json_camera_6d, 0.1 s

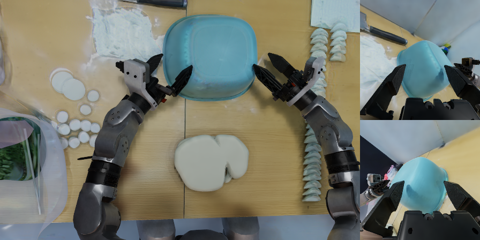R 187 -127 806, -69 -71 13, 55 -41 72, 81. L -13 -122 773, 59 -74 31, 76 38 -53, 81. Camera 854, 15 1 -99
{"right": {"position": [0.187, -0.127, 0.806], "rotation": [0.459, -0.575, -0.677, 0.553, -0.411, 0.725], "gripper": 0.081}, "left": {"position": [-0.013, -0.122, 0.773], "rotation": [-0.278, -0.550, -0.787, 0.756, 0.380, -0.533], "gripper": 0.081}}

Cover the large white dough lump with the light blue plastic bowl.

{"right": {"position": [0.187, -0.129, 0.801], "rotation": [0.466, -0.559, -0.685, 0.548, -0.425, 0.720], "gripper": 0.081}, "left": {"position": [-0.012, -0.124, 0.768], "rotation": [-0.278, -0.535, -0.798, 0.754, 0.394, -0.526], "gripper": 0.082}}
